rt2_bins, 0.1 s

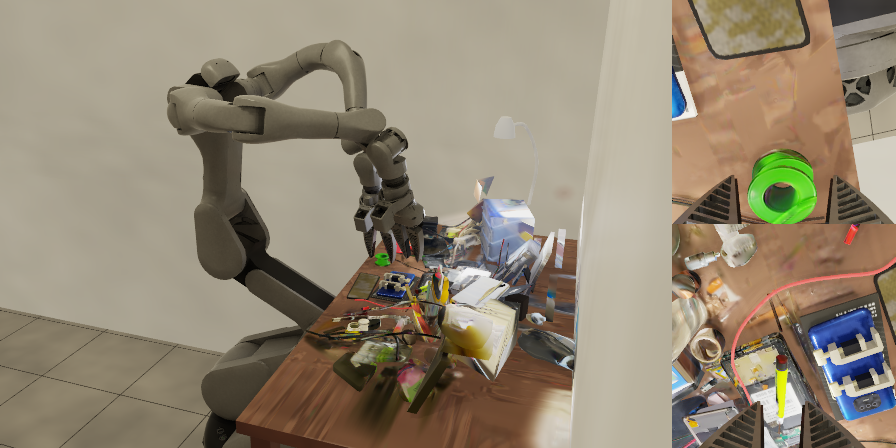R 608 -101 149, 15 35 -93, -92 39 0, 27. L 457 137 29, 6 25 -97, -97 24 0, 64. Camera 960 -1667 815, -32 88 -34, 94 34 0

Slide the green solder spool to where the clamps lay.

0 128 128 128 128 128 128 197 128 127 135 128 128 128 118
